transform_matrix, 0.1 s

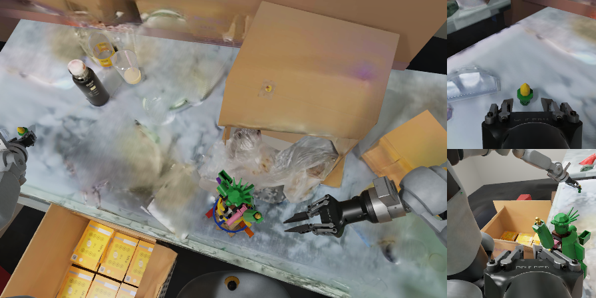R 255 -116 343, -12 87 -48, 98 1 -22, 17. L 631 700 52, 64 31 -70, 43 -90 0, 52. Camera 151 36 1158, 34 -1 -94, -4 -100 0
right matrix: 0.185 0.975 -0.119 0.255 0.499 0.011 0.866 -0.116 0.847 -0.220 -0.485 0.343; gripper: 0.017
left matrix: 0.634 0.434 0.641 0.631 0.309 -0.901 0.305 0.700 0.710 0.004 -0.705 0.052; gripper: 0.052

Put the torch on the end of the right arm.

right matrix: 0.185 0.975 -0.119 0.255 0.499 0.011 0.866 -0.116 0.846 -0.220 -0.485 0.343; gripper: 0.018
left matrix: 0.632 0.438 0.639 0.641 0.309 -0.899 0.310 0.707 0.711 0.001 -0.703 0.046
